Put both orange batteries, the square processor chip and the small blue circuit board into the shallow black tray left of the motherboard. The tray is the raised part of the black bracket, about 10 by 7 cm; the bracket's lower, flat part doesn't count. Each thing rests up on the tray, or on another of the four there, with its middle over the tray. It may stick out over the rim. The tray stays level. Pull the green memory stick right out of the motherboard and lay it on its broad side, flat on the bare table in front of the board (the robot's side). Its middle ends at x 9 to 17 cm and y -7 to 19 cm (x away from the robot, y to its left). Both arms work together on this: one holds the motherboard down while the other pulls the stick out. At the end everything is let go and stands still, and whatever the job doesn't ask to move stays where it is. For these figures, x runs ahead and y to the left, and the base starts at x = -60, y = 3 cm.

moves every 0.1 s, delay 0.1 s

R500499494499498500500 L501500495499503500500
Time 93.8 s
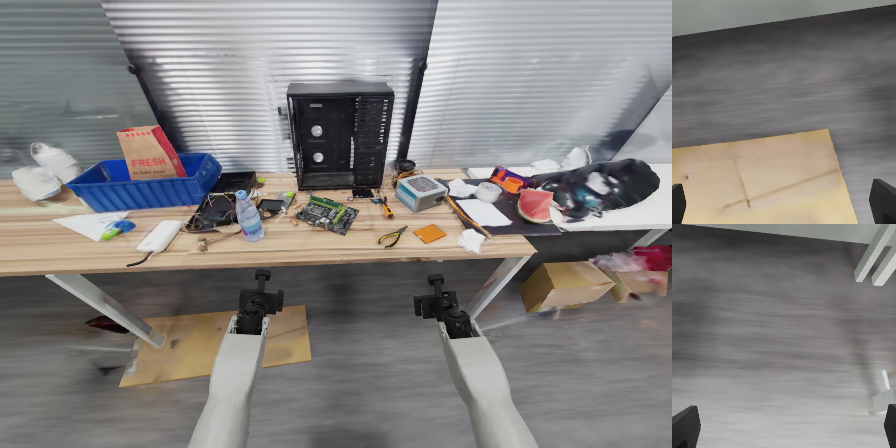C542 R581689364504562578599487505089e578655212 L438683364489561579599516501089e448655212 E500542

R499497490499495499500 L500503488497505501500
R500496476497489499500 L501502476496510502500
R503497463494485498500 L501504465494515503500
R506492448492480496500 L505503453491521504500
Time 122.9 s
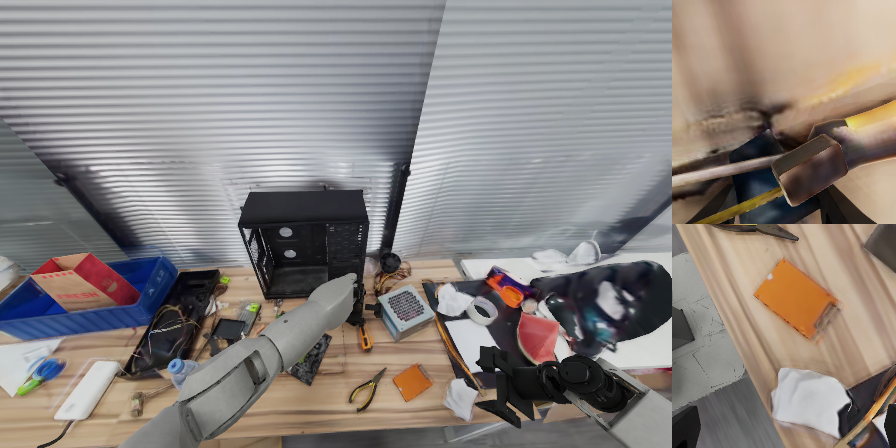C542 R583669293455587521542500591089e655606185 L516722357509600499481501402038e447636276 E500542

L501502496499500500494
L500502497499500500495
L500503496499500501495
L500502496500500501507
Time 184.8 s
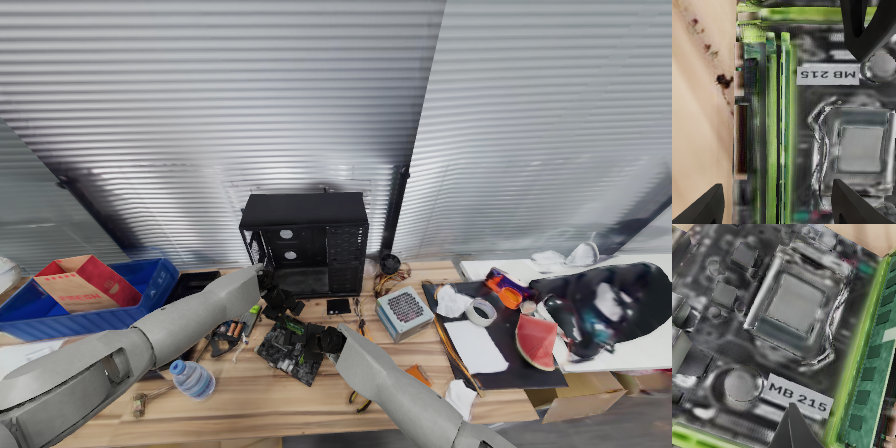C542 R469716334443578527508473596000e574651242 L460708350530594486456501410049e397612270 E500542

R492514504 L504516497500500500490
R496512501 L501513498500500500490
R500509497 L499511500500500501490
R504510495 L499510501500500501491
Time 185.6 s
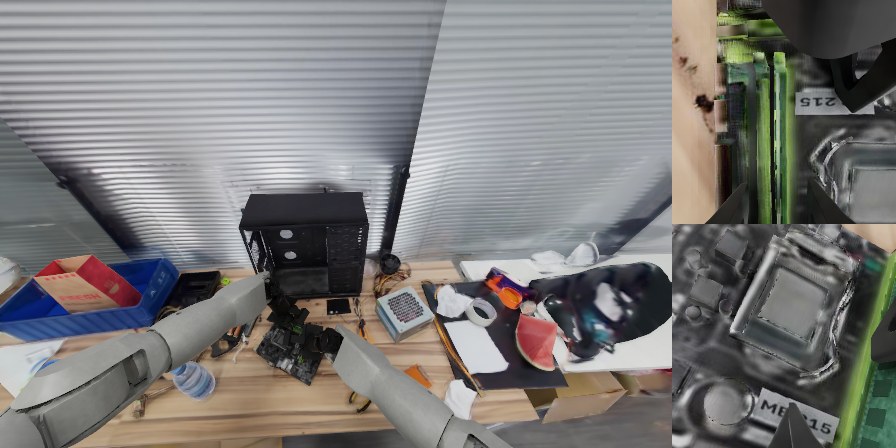C542 R467720337440575528508470595000e571651244 L462715349530594486456500410028e401615270 E500542

R510515492
R510514493498501497500
R510514493498501497500
R510514492498501497500
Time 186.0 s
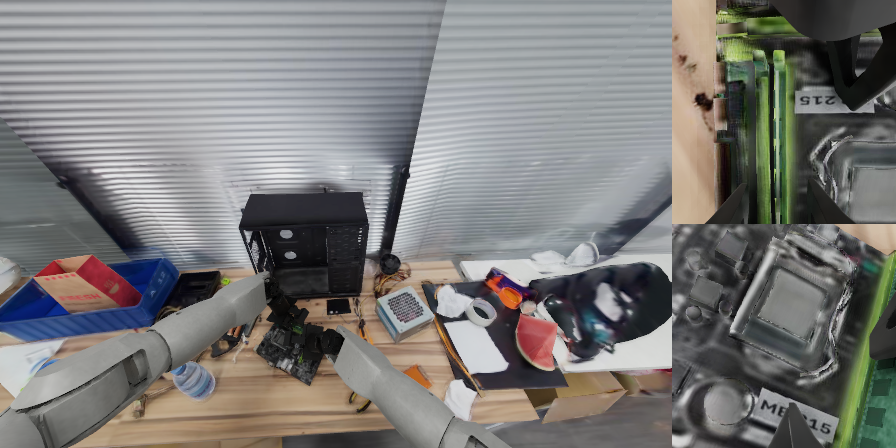C542 R467720337439574529509470595000e571651243 L462715349530594486456500410028e401615270 E500542

R510514492498501497500
R510514492498501497500
R510514493498501497500
R510514493498501497500
R510514492498501497500 L501499500500500500471
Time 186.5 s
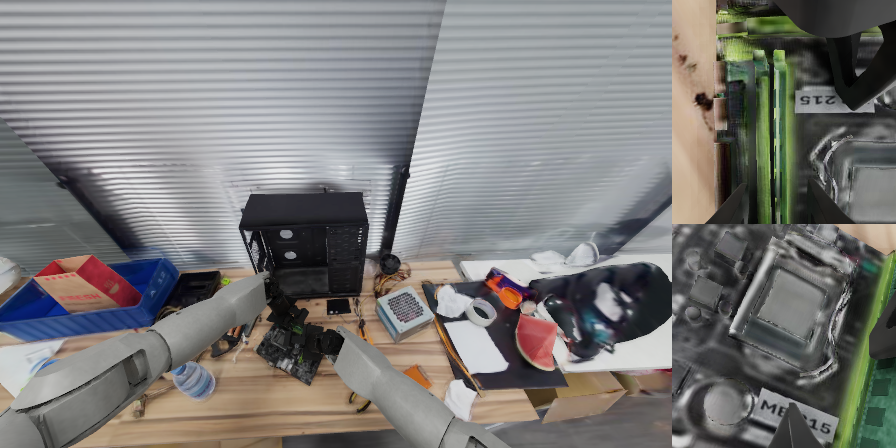C542 R467720337439574529509469595000e571651243 L462715349530594486456500410028e401615270 E500542

R510514493498501497500 L500499500500500500471
R510514492497501497500 L500499501500500500485
R510514493497501497500
R510514492497500497500
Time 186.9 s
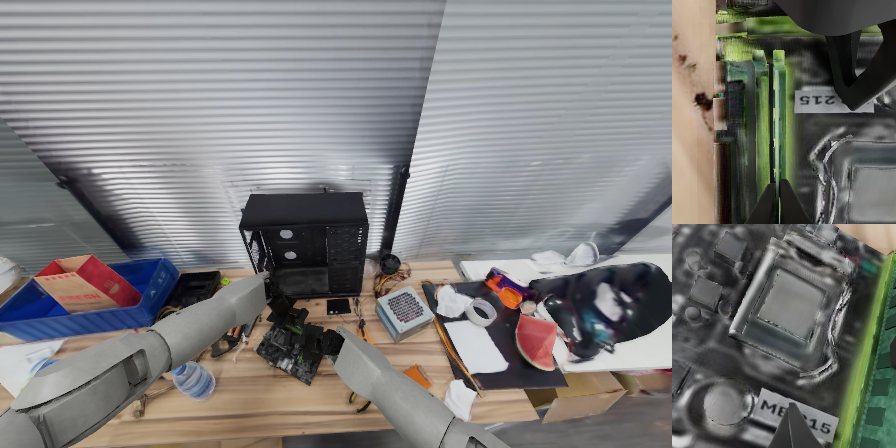C542 R467720337439573530509469595000e571651243 L462715349530594485456500410003e401615270 E500542

R510514492497500497500
R510514493497501497500
R510514492497501497500
R510514492498501497500
R510514492498500497500
R510514492497500497500
R510514493497501496500
R510514492497501496500
R510514492497501496500
R510514493497500497500
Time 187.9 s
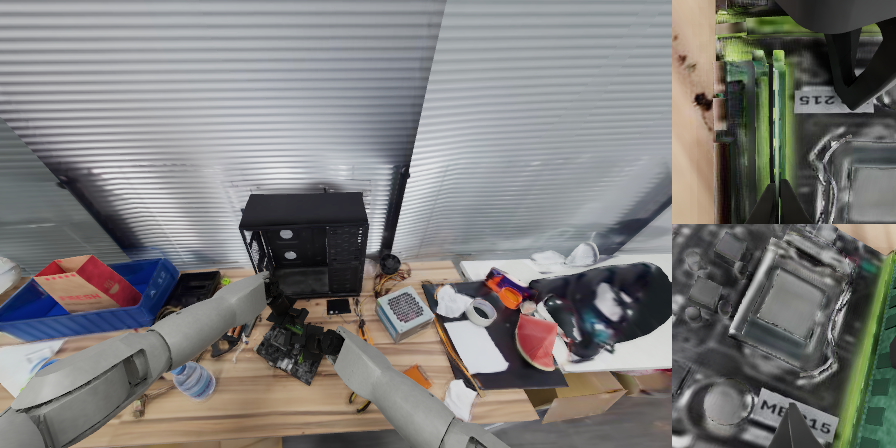C542 R467720337439573530509469595000e571651243 L462715349530594485456500410003e402615270 E500542

R510514493497500497500
R510514492497501497500 L500496501
R510514492498501496500 L500493503
R510514493498501496500 L500491502
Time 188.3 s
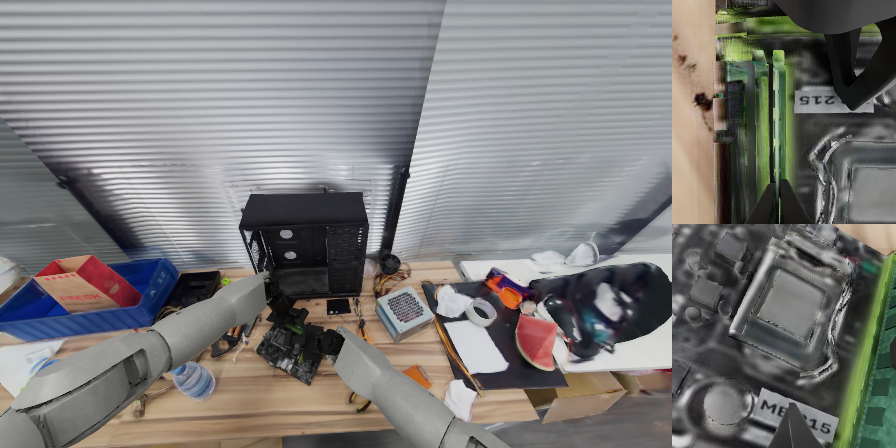C542 R467720337439573530509469595000e571651243 L462715349530594485456500410003e401615270 E500542

R510514492498501496500 L501489501
R510514493497501497500 L500487502
R510514493497501497500 L499485502
R510514492498501497500 L499479502
R510514492498500496500 L499476502
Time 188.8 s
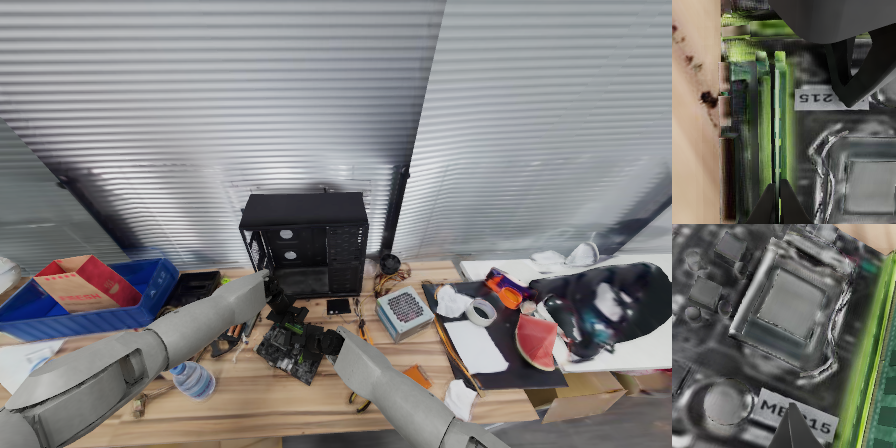C542 R467720337439573530509469595000e571651243 L461711350529595486456500410003e400613270 E500542

R510514492497500497500 L499477501
R510514492497500497500 L500480501
R510514492497500496500 L500487500
R510514492497501496500 L500493499
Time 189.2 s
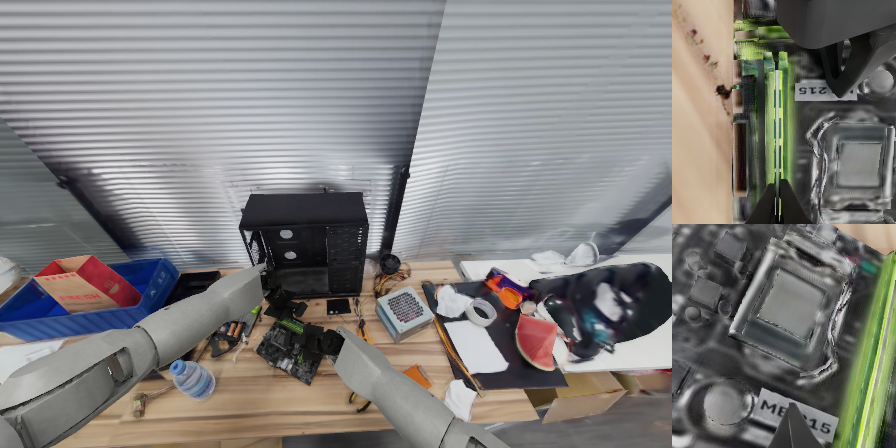C542 R467720337439573530509469595000e571651243 L461705350529595486456500410003e397611270 E500542

R510514493497501497500 L501496499
R510514492498501497500 L501497498
R510514492498500497500 L501497499
R510514493498500497500 L501497499
R510514493497501496500 L502497499
R510514493497501496500 L502496498
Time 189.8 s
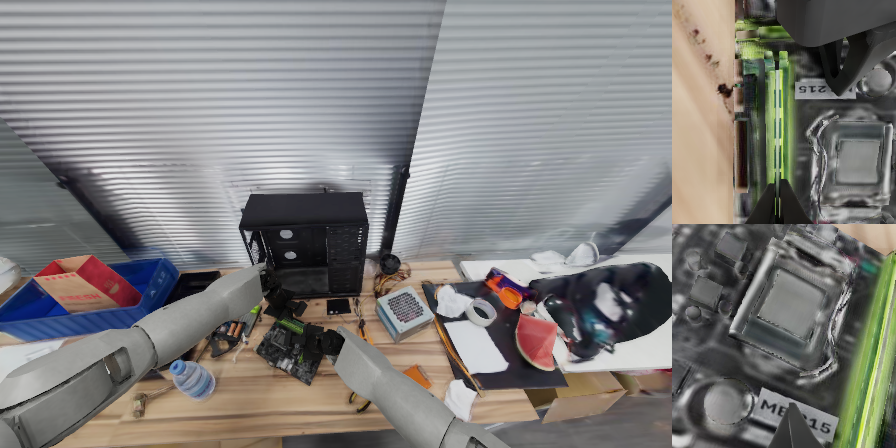C542 R467720337439573530509469595000e571651243 L461705350529595486456500410003e397611270 E500542

R510514493497501496500 L502496498
R510514493498500497500 L501497499
R510514492497500497500 L500497500
R510514493497501496500 L500498500
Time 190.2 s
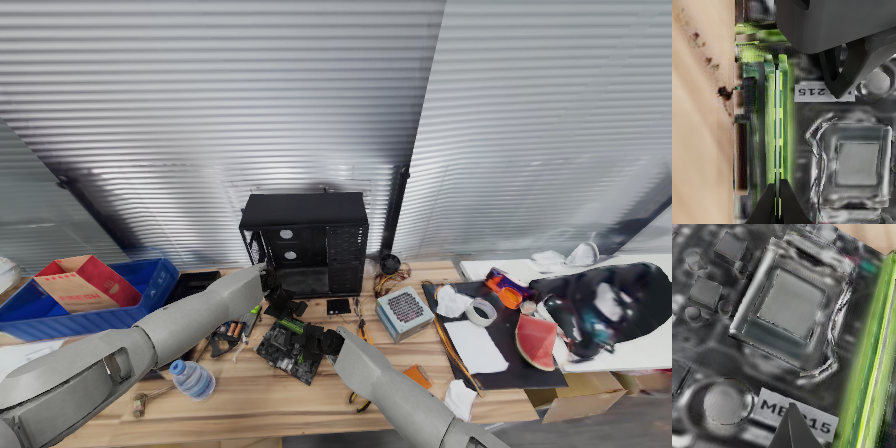C542 R467720337439573530509469595000e571651243 L461705350529595486456500410003e397611270 E500542

R510514493497501496500 L500498500
R510514493497501496500 L500498500
R510514492498500497500 L500498500
R510514492498500497500 L500498500
R510514493497501497500 L500498500
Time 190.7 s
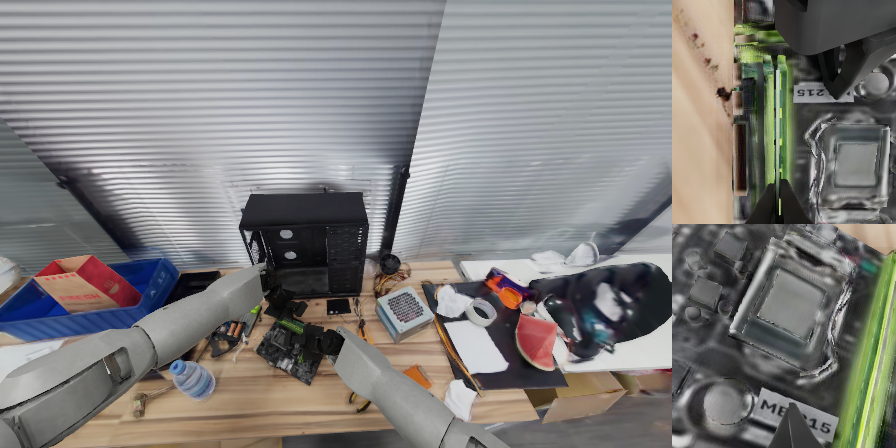C542 R467720337439573530509469595000e571651243 L461705350529595486456500410003e397611270 E500542

R510514493497501496500 L500498500
R510514492497501496500
R510514493497501496500
R510514493498501497500
R510514493498500497500
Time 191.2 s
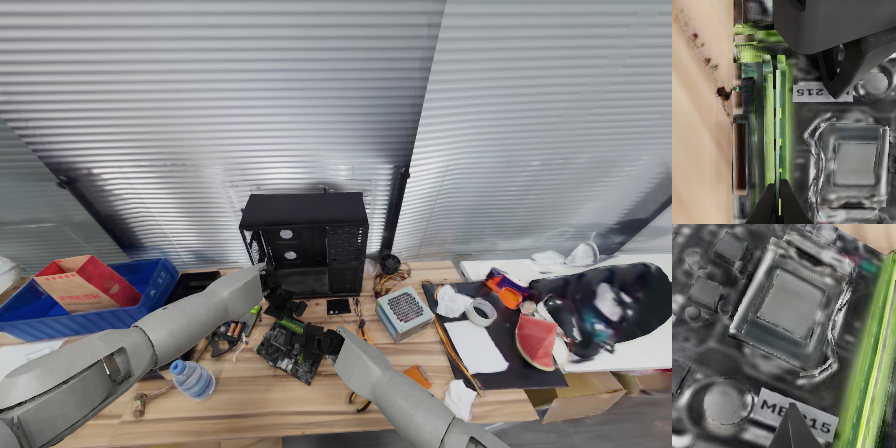C542 R467720337439573530509469595000e571651243 L461705350529595486456500410003e397611270 E500542

R510514493498500496500
R507510494497501496500
R504505496497501497500
R503499498498500497500
R502493499498500497500
R508481497
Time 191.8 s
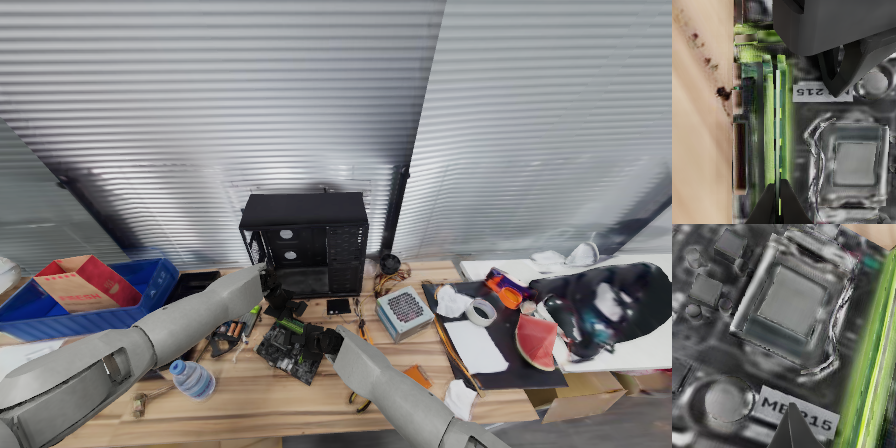C542 R468720336441576528509471595000e572651243 L461705350529595486456500410003e397611270 E500542

R514472494
R526464493
R536464491
R545463490 L501495496501499500497
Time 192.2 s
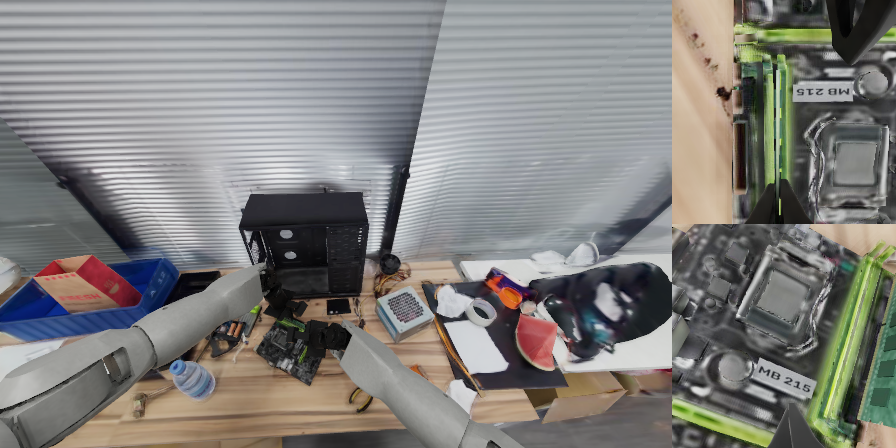C542 R476706334442577528508472596000e582651241 L461705350529595486456500410003e396610269 E500542

R548461491 L502491491503498499497
R543466489 L502487478506496499497
R538473487499500500500 L500487466507494499497
R539482476496499500500 L500495450510492498497
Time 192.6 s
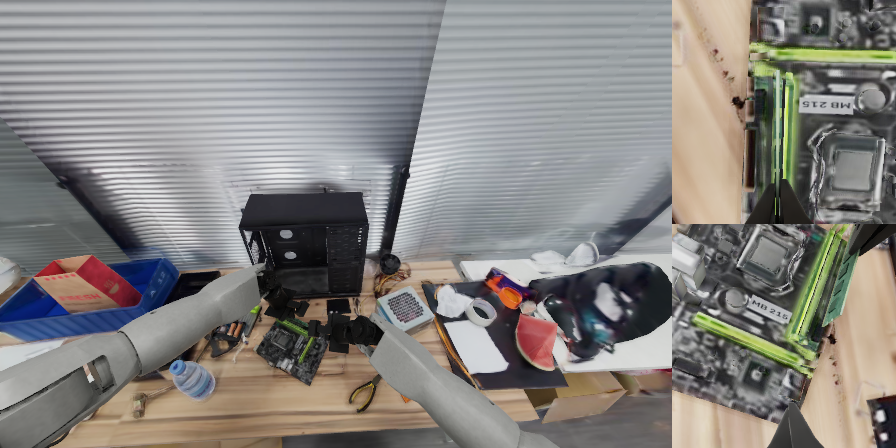C542 R491693332442576528509471595000e597649238 L464699347531595494460507408003e391609265 E500542

R526493480496499500500 L498503460507494499497
R530495476496498499500 L498507454507494499497
R519497484497499499500 L501505470506495499497
R528490477496498500500 L505500461508495498497
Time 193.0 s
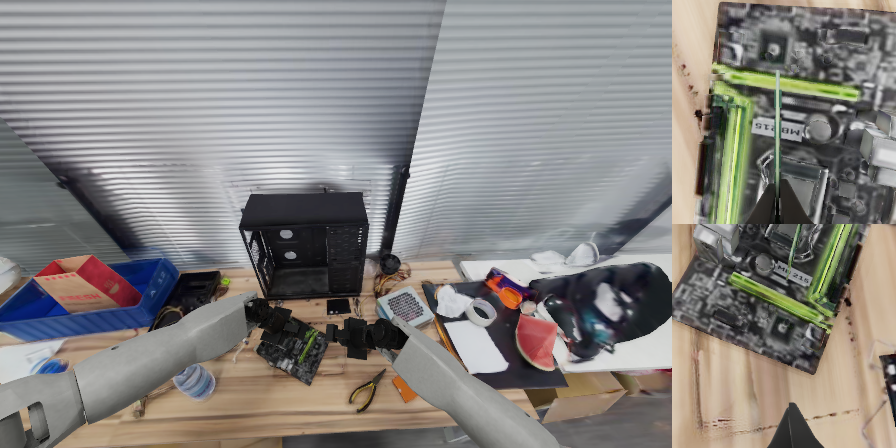C542 R503688324441578523506476597000e609646232 L466698330534593511470522407003e380606250 E500542

R522496485497500499500 L501503467507494499497
R532492475495499499500 L502504457508493498497
R522495483496499499500 L502505461507494499497
R523493480496498500500 L502507456508494499497
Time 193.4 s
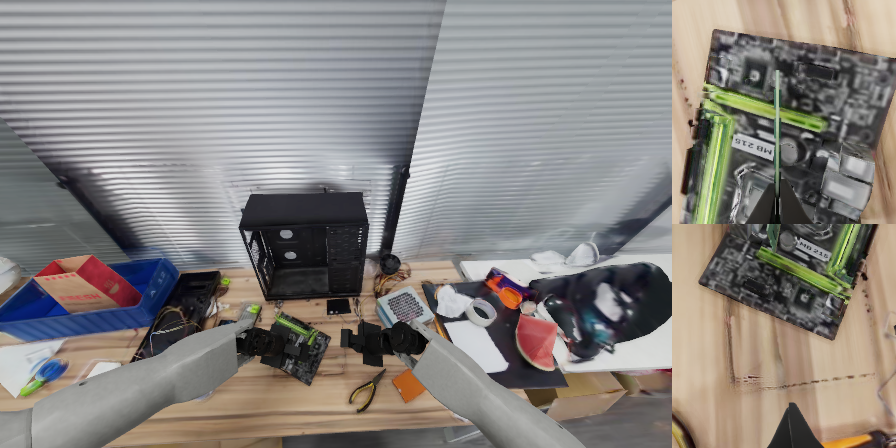C542 R512686318442579519506481598000e617643229 L467698321535590525480533408003e375604240 E500542

R516498490 L502504462507495498497
R518493485498500500500 L504503458508494498497e492498467
R512496487 L502504462507494499497e494499470
R510498486497499500500 L504506458510492498497e496501467
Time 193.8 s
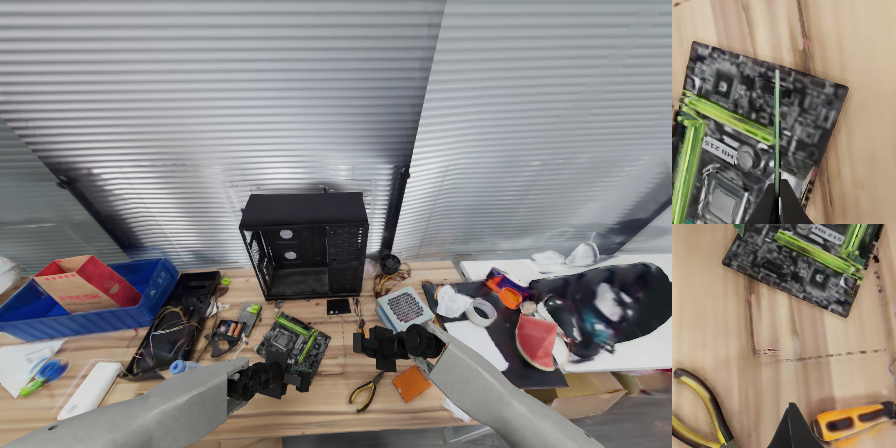C542 R520684313442580517505483598000e624640225 L468698308534585541490547412003e371603229 E500542

R505500493 L504507461506494498497
R507497494 L505509458505494498497
R504498495 L503505471505496499497
R503499495 L503516474505496499497
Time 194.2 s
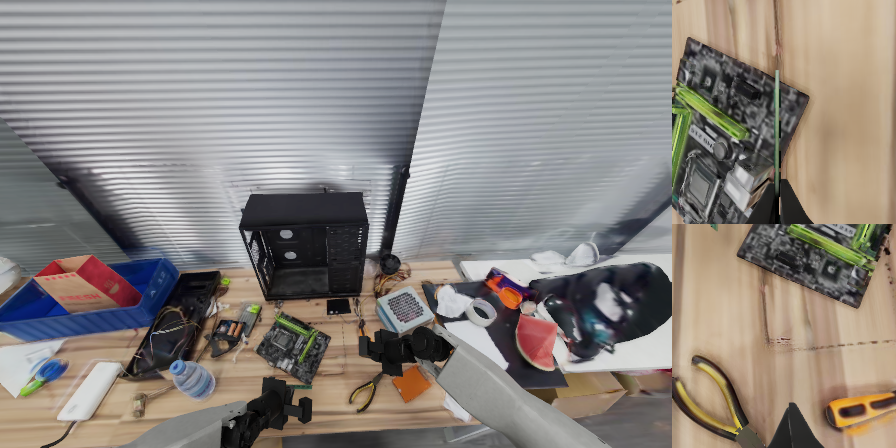C542 R523684312442580515505485599000e626639223 L470700295532579552499556417003e371604220 E500542

R499500497 L502530473505496499497
R499499498 L503533477505496499497
R498499498 L505533478502497499497
R498499498 L505524488
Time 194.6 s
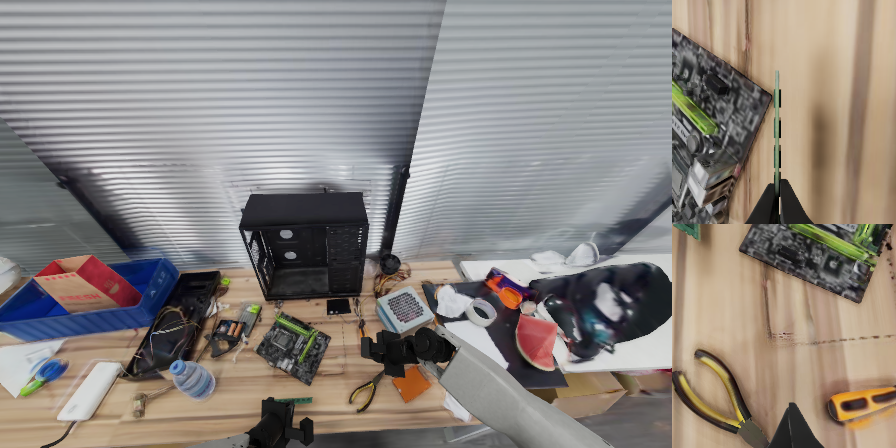C542 R523684312443580515505485599000e627638223 L470711288530575559504561421003e373609215 E500542

R498499498 L504517495
R499499498 L502512500
R499499498 L502512500
R499499498 L501508499
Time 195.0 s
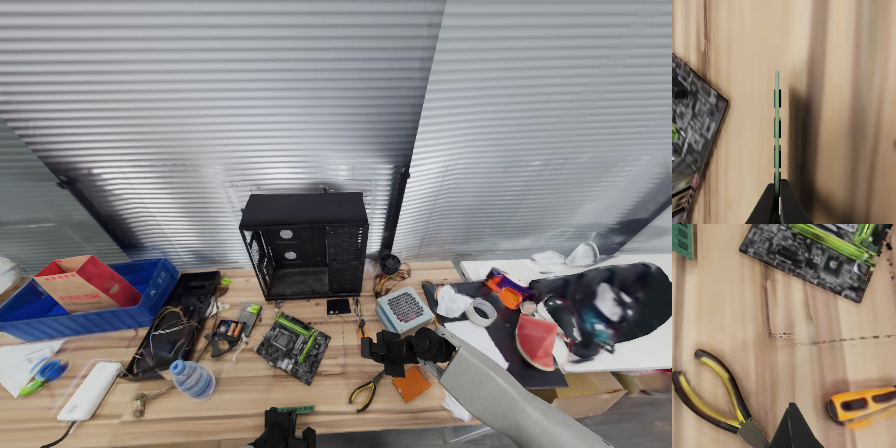C542 R523684312443580515505485599000e627638223 L470717287530574560504561421003e376612213 E500542

R498499498 L502502499
R498499498 L502499499
L501500498
L501500498
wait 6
R500499500500500500540 L501499500500500500515
R500499500500500500540 L501499499500500500515
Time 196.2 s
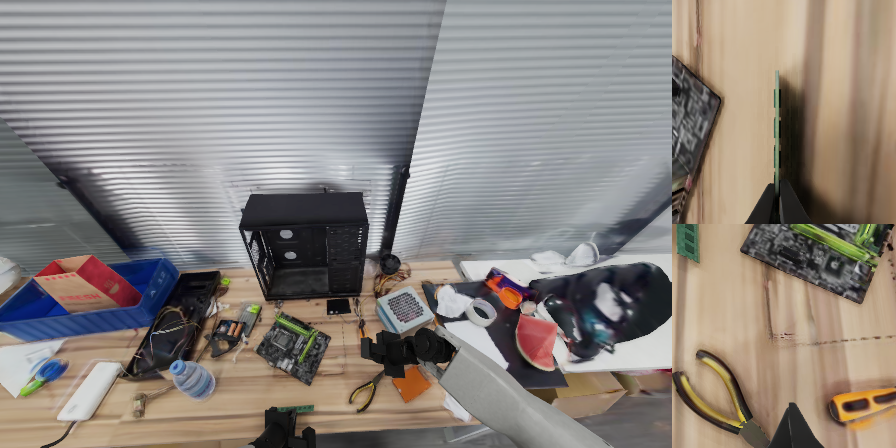C542 R523684311442580515505485599008e627638223 L470717288530574560504562422005e377613214 E500542

R500499500500500500540 L501499499500500500513
R500499500500500500540 L500500500
R500499500500500500540
R500500500500500500534
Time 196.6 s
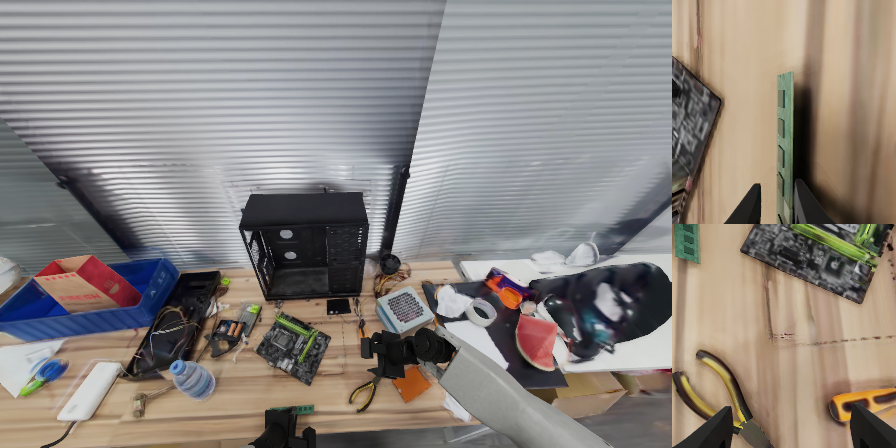C542 R523684311442580515505485599073e627638223 L471717288530574560504562422016e377613214 E500542

R500499500500500500517
R501499500500500500506
hold
hold
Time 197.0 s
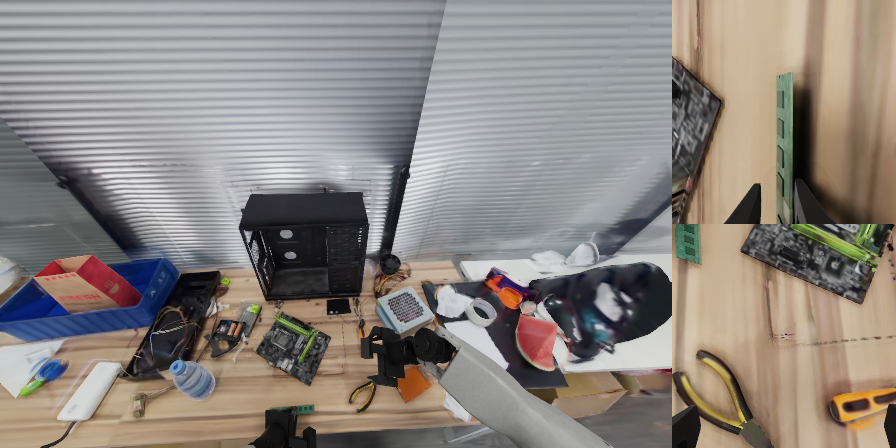C542 R523684311442580515505485599089e627638223 L471717287530574560504562422016e377613213 E500542

hold
L500498496
L500497493
L499497491
L500497489
L497496489
L496494488
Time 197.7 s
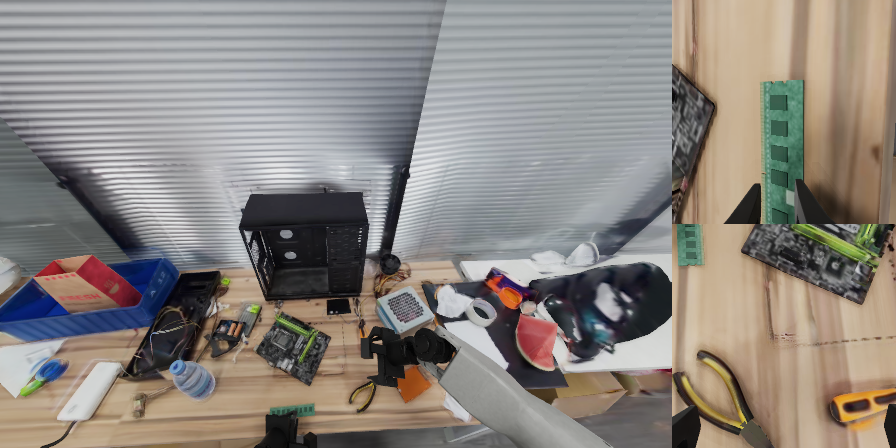C542 R523684311442580515505485599089e627638223 L471717285530574560505562422016e376612212 E500542

L494487484498500500500
L492480480496500500500
L487466483491500500500
L483457486486500501500
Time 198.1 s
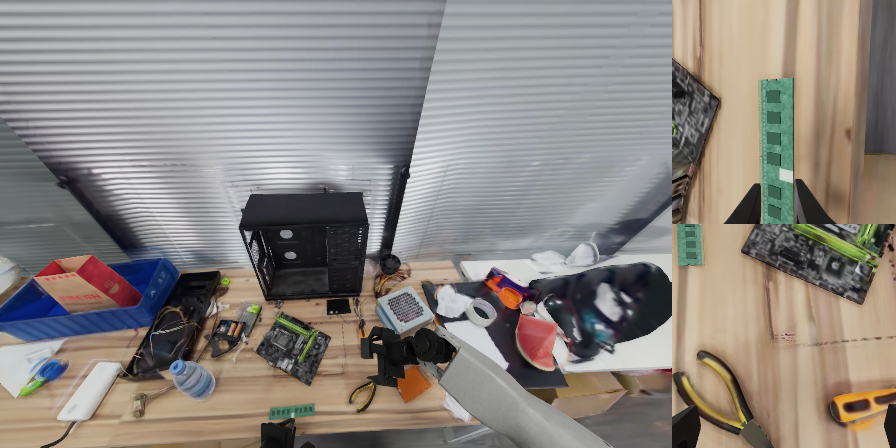C542 R523684311442580515505485599089e627638223 L471711278531576557505559419016e372607211 E500542

L482452492487500501500
L482452499489500500500
L487465498492500500500
L490477498495500501500
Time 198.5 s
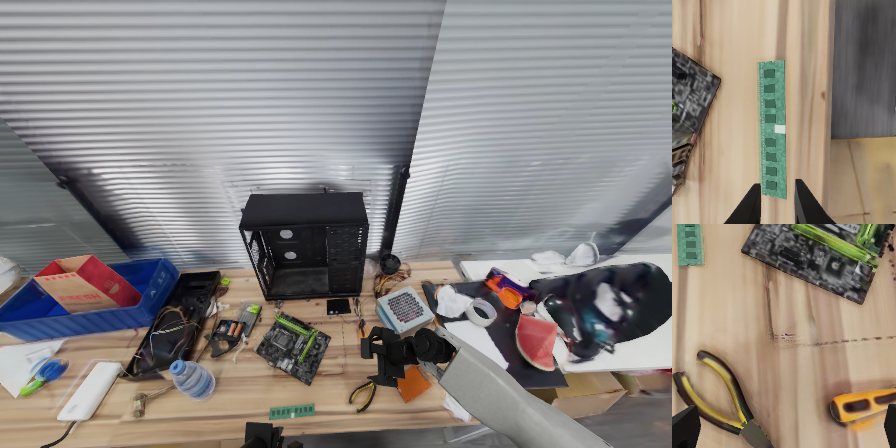C542 R523684311442580515505485599089e627638223 L465693273532586540505541409016e364592212 E500542

L496489499
L498496500
L498498502
L498498502
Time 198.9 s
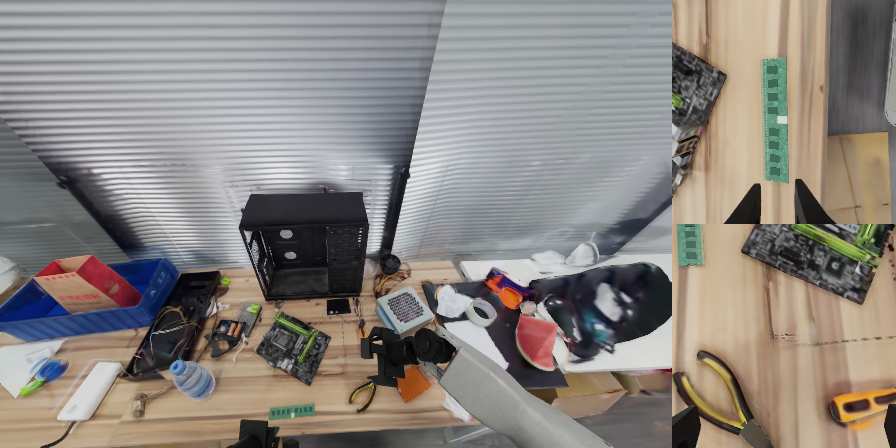C542 R523684311442580515505485599089e627638223 L465690272532586539504540408016e362588213 E500542

L498499501
hold
L499499501
L499498501
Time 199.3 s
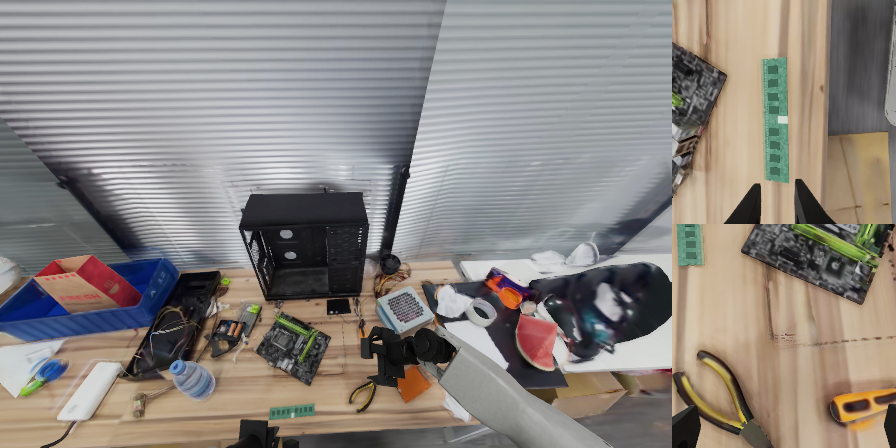C542 R523684311442580515505485599089e627638223 L465690272532586539504540408016e362588213 E500542

L499498501
L498499501
L498499501
L499499501
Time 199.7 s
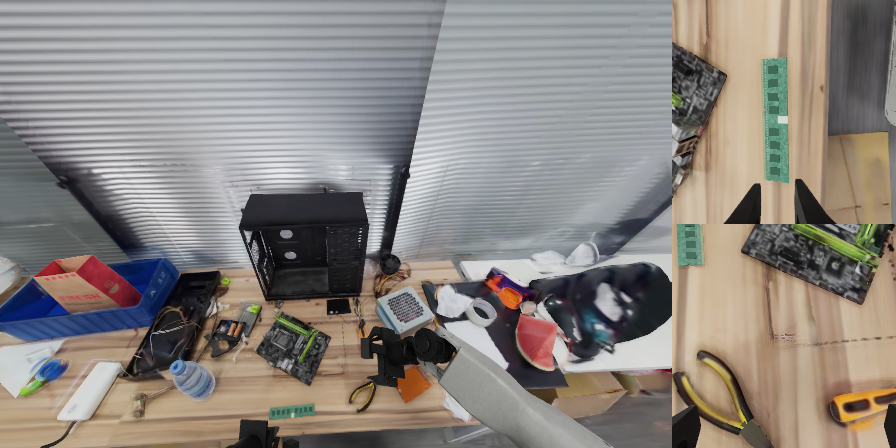C542 R523684311442580515505485599089e627638223 L465690272532586539504540408016e362588213 E500542

L499499501
L498499502
L498498502
L499498501
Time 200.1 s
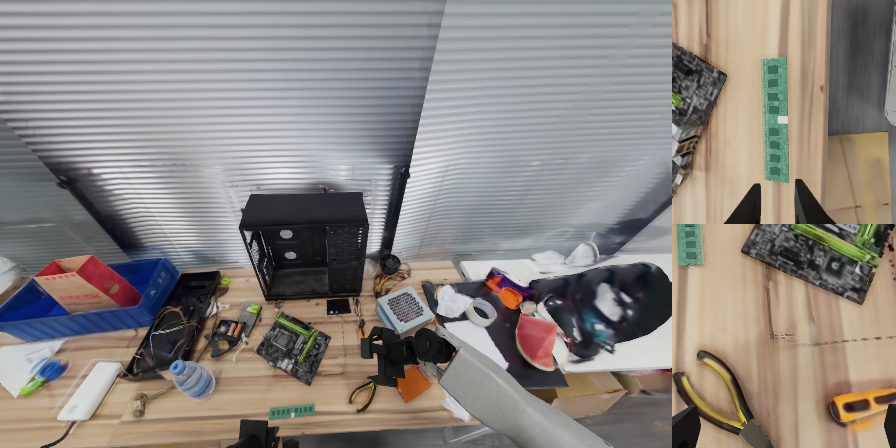C542 R523684311442580515505485599089e627638223 L465690272532586539504540408016e362588213 E500542

hold
L498499501
L498499502
L499499501
L499499501
L499498501
L498498501
L498499502
L498499502
L499499501
L499499501
L499498501
L498498502
L498499502
L498499501
L499498501
L499499501
L499499501
L499499501
done
